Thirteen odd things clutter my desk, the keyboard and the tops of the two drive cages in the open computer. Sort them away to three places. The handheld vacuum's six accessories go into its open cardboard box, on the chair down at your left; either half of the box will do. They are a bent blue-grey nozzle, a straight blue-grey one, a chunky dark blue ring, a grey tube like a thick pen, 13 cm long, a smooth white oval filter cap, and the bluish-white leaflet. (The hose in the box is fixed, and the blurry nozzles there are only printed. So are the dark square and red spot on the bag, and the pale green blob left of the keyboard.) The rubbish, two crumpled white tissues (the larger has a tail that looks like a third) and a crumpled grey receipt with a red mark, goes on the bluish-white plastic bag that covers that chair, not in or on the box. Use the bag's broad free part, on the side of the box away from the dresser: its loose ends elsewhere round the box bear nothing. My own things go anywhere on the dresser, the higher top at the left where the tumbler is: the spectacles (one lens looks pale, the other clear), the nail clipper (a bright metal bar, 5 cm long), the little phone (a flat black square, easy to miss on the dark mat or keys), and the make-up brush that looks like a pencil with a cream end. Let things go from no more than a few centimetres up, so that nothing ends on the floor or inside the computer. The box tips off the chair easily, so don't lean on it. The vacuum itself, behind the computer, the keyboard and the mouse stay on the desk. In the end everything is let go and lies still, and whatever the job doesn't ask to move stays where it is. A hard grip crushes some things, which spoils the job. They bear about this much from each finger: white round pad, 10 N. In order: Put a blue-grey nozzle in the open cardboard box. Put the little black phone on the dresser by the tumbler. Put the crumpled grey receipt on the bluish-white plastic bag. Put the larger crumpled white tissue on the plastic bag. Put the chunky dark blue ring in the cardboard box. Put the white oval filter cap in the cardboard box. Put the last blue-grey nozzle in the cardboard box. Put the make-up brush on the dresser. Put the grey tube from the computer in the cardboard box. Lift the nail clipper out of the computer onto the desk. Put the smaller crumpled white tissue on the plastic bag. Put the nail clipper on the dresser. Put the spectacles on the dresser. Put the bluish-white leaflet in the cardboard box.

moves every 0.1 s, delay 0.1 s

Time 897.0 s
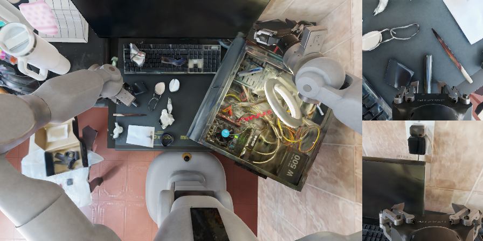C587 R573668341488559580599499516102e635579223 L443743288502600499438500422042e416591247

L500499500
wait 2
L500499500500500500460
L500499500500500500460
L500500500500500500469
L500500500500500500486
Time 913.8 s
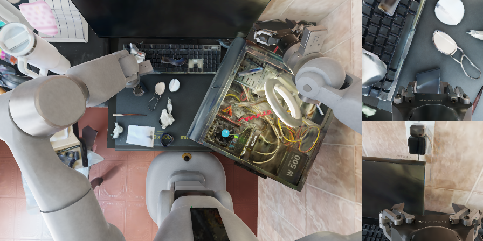C587 R573668341488559580599499516102e635579223 L457743300503600501534500406052e439590257

L499500500500500500460
L499500501500500500460
L499500501
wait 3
L496476502
L492453505
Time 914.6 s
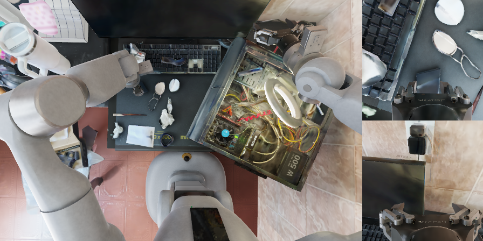C587 R573668341488559580599499516102e635579223 L457742299503600500534499406052e438588256

L482457514502499501490
L475477514501498501490
L479492507
L479491515502498501490
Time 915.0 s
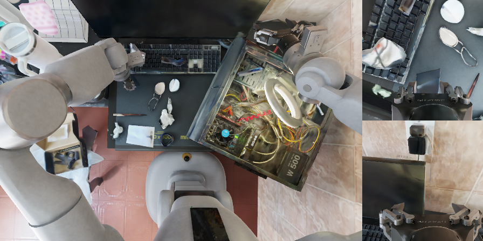C587 R573668341488559580599499516102e635579223 L450729303502600501535500406052e435580252

L476490517
L468489519501498501490
L469489521502498501490
L470489522502498501490
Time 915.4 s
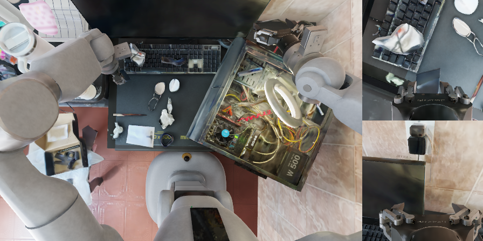C587 R573668341488559580599499516102e635579223 L440725309501600502537502407052e433580251

L469490520501498501490
L469490521503496502490
L468490520504494503490
L468490519506489505490
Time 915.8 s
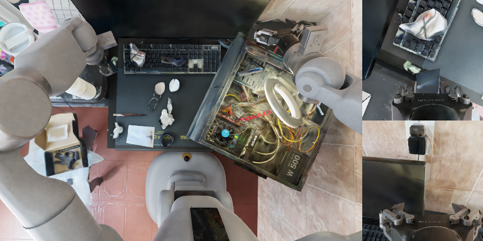C587 R573668341488559580599499516102e635579223 L428721317499600505540505409052e430581251

L468489520509486507490
L470489519509485507490
L471490516509485507490
L471490517509486507490
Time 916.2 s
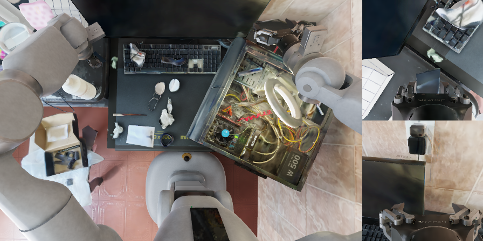C587 R573668341488559580599499516102e635579223 L414717325487598516556520420052e428580249

L473489517509486506490e509497503
L473490519509486506490e514498506
L470489519509487508490
L481494511505491505490
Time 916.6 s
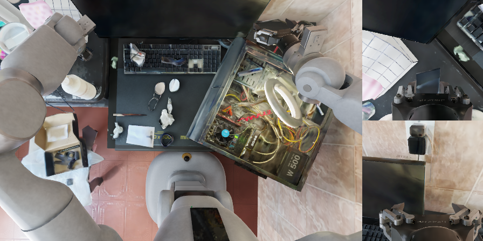C587 R573668341488559580599499516102e635579223 L404714331477594524568533435052e429580250

L488505507503494503490e513507508
L488511508504494503490e517512511
L487510507503496504490
L493510504501498502490
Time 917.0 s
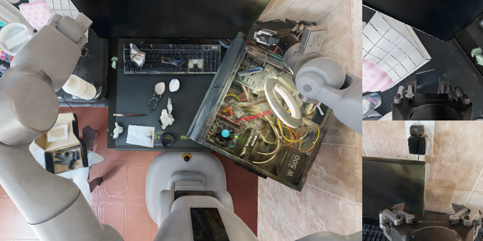C587 R573668341488559580599499516102e635579223 L397716335467591527573542446052e433583253

L499510503
L501510502e513507507
L502508502e515505507
L499504502
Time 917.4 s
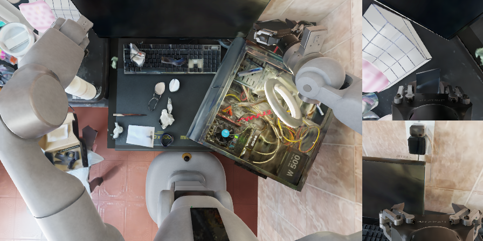C587 R573668341488559580599499516102e635579223 L396721336467590527574543448052e435587255

L498504501
L500505501
L501505501
L501505501e509504504
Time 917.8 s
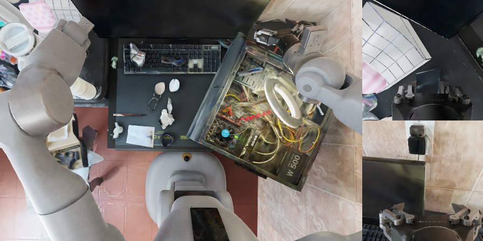C587 R573668341488559580599499516102e635579223 L395723336466590527573543447052e437589256

L502503502e509503503
hold
hold
hold
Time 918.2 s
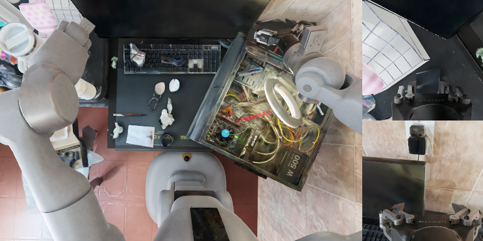C587 R573668341488559580599499516102e635579223 L395724336466590527573543447052e439590257

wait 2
L500499501500500500516
L500499500500500500516
L500498500500500500515
L500499499500500500505
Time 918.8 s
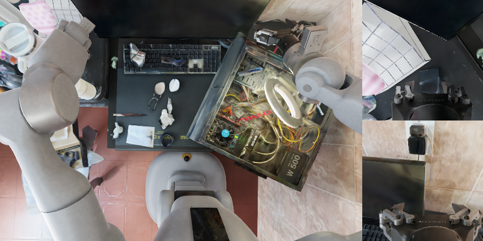C587 R573668341488559580599499516102e635579223 L395723336466590527573544447064e439589256

L507480494
L515461489499501500500
L518466492498509501500
L516487489496516502500
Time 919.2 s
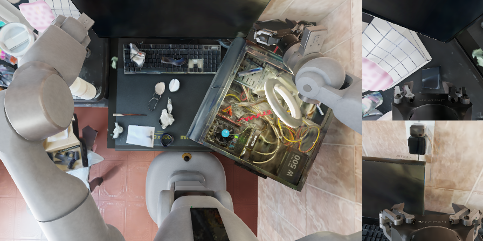C587 R573668341488559580599499516102e635579223 L399713336466590529571544445066e441581254

L516501483494518502500
L519499486495518502500
L521499488496518502500
L520500486495518502500
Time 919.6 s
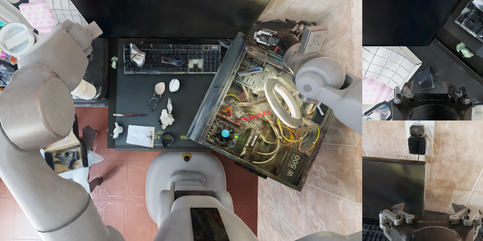C587 R573668341488559580599499516102e635579223 L406710332471590532552543426066e444573251

L519501485495518502500e493489492
L519500486495517503500e488489491
L521501487496517502500
L524501488495518501500
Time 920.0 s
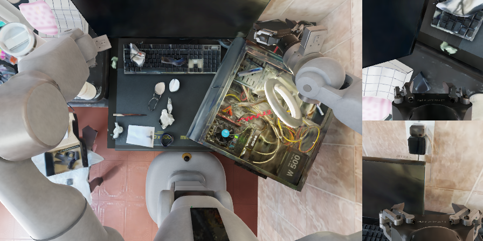C587 R573668341488559580599499516102e635579223 L413710327475591533529540413066e444569249

L522500489495518502500
L520499490496518502500e493492493
L520499490496518502500e487493493
L521500490495517501500
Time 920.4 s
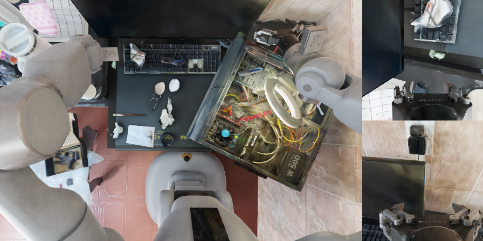C587 R573668341488559580599499516102e635579223 L421709324480592534502535406066e445565247

L524500493495518502500
L522499495496518502500e497496496
L521499494495518502500e491497496
L522500495495517501500
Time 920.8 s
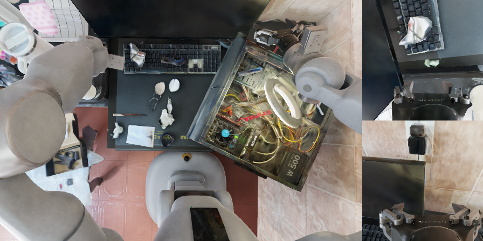C587 R573668341488559580599499516102e635579223 L429708322485593533479530407066e445563245

L524499497496518502500
L522499498496519503500e496499498
L522499498496519502500e491500498
L523499499496517501500
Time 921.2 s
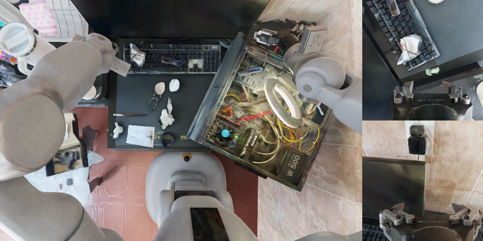C587 R573668341488559580599499516102e635579223 L438708321490595530450521416066e445563245

L523497502496517502500
L523497504496518502500e496503501
L522498503496518502500e490505501
L522500502496518501500
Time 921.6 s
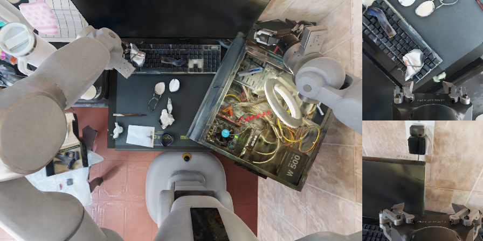C587 R573668341488559580599499516102e635579223 L446707322494596526429515431066e445563245

L523499503496518502500
L522498503496518503500
L522498503496518502500e492508503
L519499503497515502500e485510503
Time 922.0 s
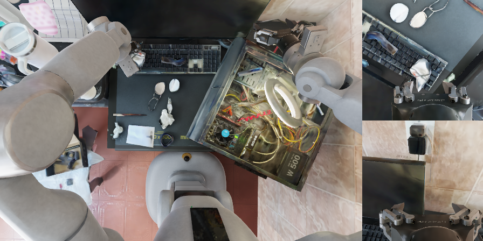C587 R573668341488559580599499516102e635579223 L455706323497598521413508451066e446564246

L514500502498510500500
L510504502498506500500
L504507502499503500500
L504508501e489511504
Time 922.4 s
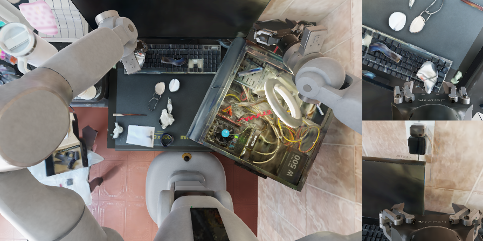C587 R573668341488559580599499516102e635579223 L459707324498598519407506463066e443567247

L504507501499502500500e486511503
L503507501
L503506501500502500500
L502505501
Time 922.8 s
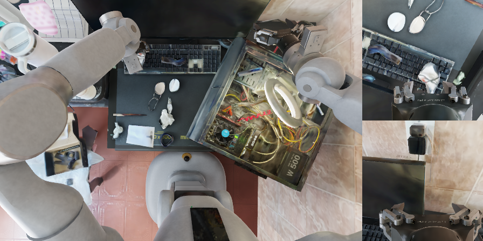C587 R573668341488559580599499516102e635579223 L460709324498598518406505465066e441570249

L502504501499501500500e491508502
L502502501e491506501
hold
hold
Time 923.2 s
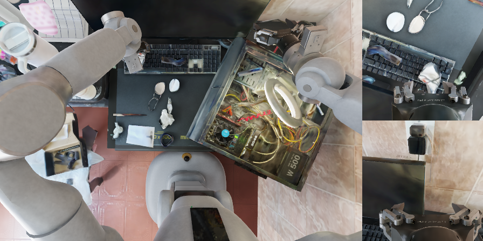C587 R573668341488559580599499516102e635579223 L460710325498598518406504467066e439572249

hold
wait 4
L498506499500494500525
L496512498500487500525
L496520500500489500518
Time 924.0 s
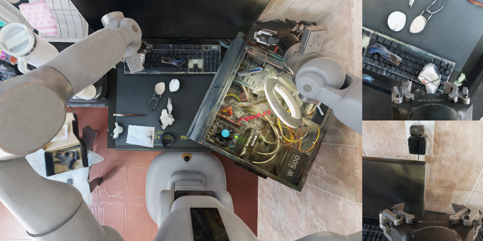C587 R573668341488559580599499516102e635579223 L460711325498598518407505463073e439573250

L498524503501493500505
L499526505501497500500e496523509
L500523505e495522508
L499519506
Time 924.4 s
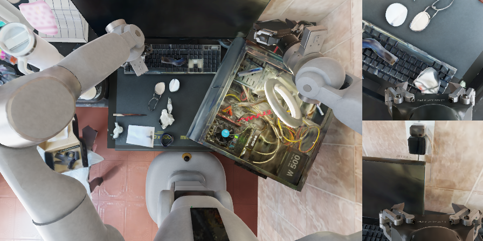C587 R573668341488559580599499516102e635579223 L459722325496598517412505453091e439581253

L499509505
L500508504
L500508505
L500510503
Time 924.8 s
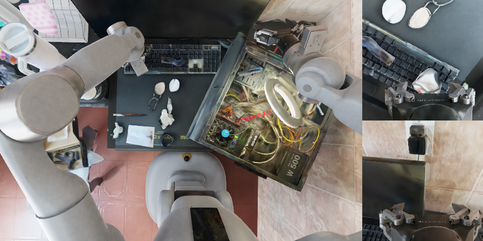C587 R573668341488559580599499516102e635579223 L458727326496598517412505453091e438585255

L501507503e496510502
L501506503e495510502
L500506503
L499505503
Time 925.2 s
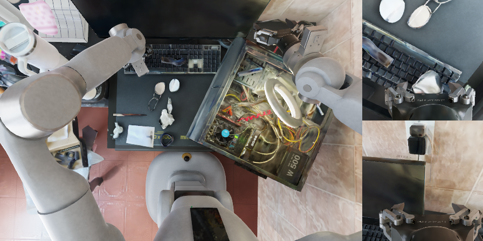C587 R573668341488559580599499516102e635579223 L458730327496598517412505453091e437589256

L500505503
L501504502
L501502502
L502500502
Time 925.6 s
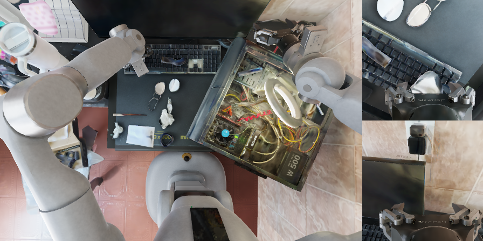C587 R573668341488559580599499516102e635579223 L458732327496598517412505453091e437591257

L502500502
L502500501
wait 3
L500500500500500500460
L500500500500500500460
L500500500500500500460
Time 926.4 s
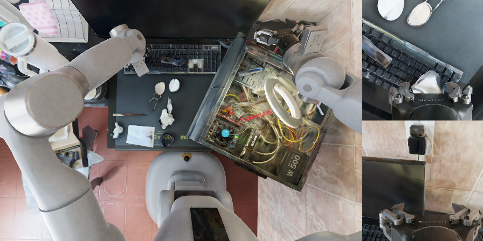C587 R573668341488559580599499516102e635579223 L458732327496598518412505453081e437591257

L500500500500500500460
L500500500500500500460
L500500500500500500460
L500500500500500500460
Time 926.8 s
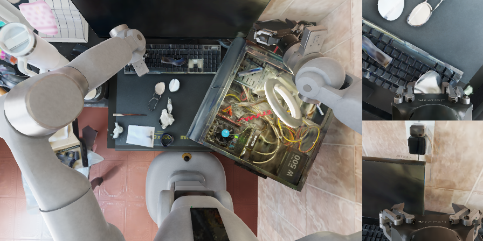C587 R573668341488559580599499516102e635579223 L458732327496598518412505453052e437590256

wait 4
L498478494500499500490
L497455487
L490461479499493499490
L486485468498487499490
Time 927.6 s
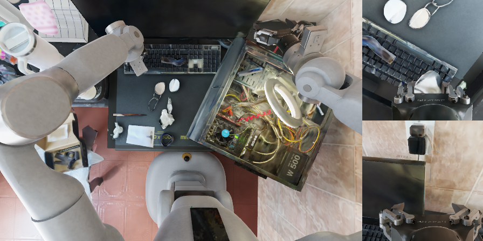C587 R573668341488559580599499516102e635579223 L458721325496598518413506451052e434583253

L482500461497487499490
L484499463498488499490
L483499464498488499490
L484500463497488499490
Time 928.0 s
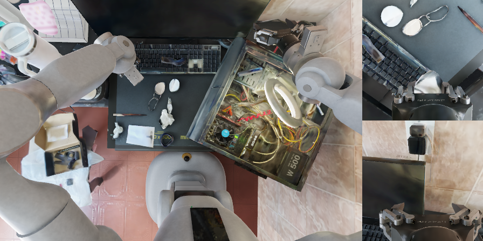C587 R573668341488559580599499516102e635579223 L451718312494599516424506435052e427577247

L483500464497488499490
L483500464498488499490
L483500464498488499490
L484499464498488499490
